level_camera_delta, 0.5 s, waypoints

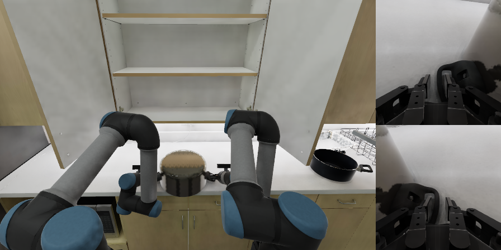R 181 774 896, -24 59 77, 97 15 19, 24. L -240 775 888, 21 59 78, 98 -15 -15, 24. Camera 800, 0 41 91, 100 0 0

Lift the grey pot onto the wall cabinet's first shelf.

R500494500500500500490 L498495500500500500490
